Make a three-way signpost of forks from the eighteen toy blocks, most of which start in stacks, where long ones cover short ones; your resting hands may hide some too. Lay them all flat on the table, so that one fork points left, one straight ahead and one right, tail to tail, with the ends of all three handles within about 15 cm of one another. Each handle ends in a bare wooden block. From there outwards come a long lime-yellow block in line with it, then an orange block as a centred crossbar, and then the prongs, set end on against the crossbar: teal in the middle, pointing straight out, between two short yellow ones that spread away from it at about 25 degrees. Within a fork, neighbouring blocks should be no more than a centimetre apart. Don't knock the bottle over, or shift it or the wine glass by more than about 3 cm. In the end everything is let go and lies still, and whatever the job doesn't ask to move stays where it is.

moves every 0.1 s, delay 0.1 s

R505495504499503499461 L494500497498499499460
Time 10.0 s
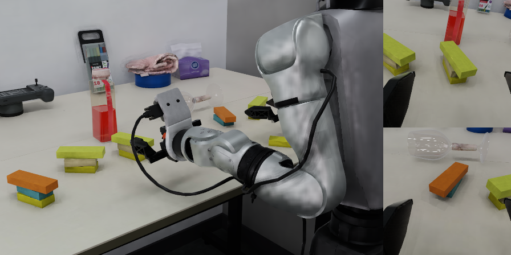C521 R536583513430517569570499571082e597576446 L479581456446512583582485555082e537575386

R510491508498505498461 L489501493496497499460
R523492517494512496475 L476500485493494497476
R533496524491516494493 L465499478490491496495
R544498531488521493500 L454500471487488493500
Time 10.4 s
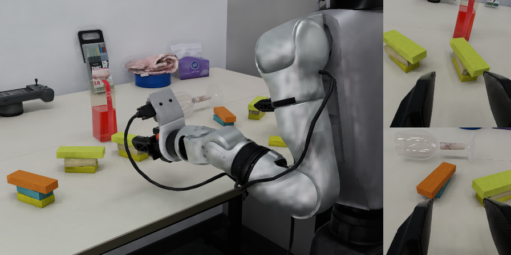C521 R542581518440524576578500562043e596577448 L472582452442520579578488561043e532575386

R550499534486524492500 L449502466485486491500
R554501536484526492500 L446504463484484489500
R556504535483526493500 L446507461484483488500
R556506533483526494500 L448509460485483487500
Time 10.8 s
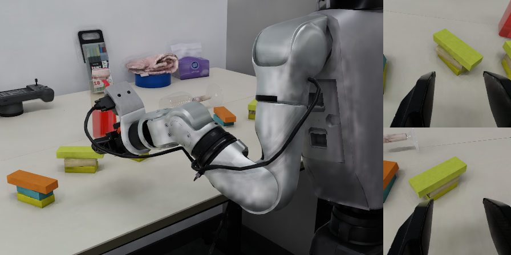C521 R559580532466541585593501537043e591576458 L454582442433539563566494575043e517574389

R556508531482526496500 L449509460486483486500
R547509526484522497500 L457508466488485488500
R540511521486518498500 L465509471491487489500
R528509513490512499500 L477507479494491492500
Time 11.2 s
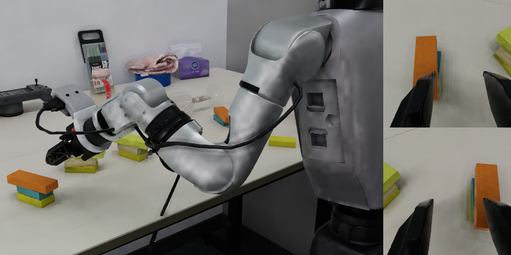C521 R574582542489557582599502512043e587572469 L439585431431557544553498585043e504569393

R520505509494509499500 L483503485496493496500
R510501505497505499500 L490499492499496498500
R505499503 L493496495
R503498502 L495495497
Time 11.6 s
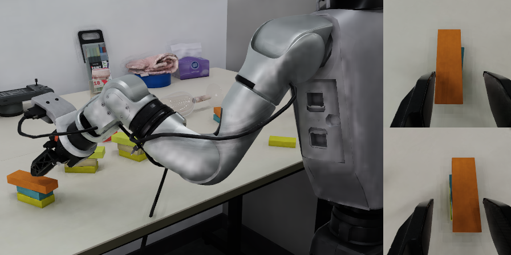C521 R578584544495561579600502505043e586571472 L435587428432562539549499587043e501567394

R502497502 L496494498
R502497502 L496494498
R502497502 L496494498
R501498502 L497495499
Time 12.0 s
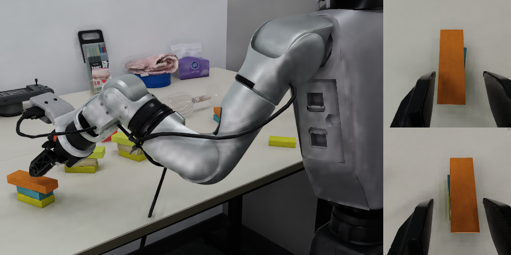C521 R579584544495561579600502505043e586570473 L435586427432562538548499588043e501566394

R501498501 L498497500
hold
hold
hold
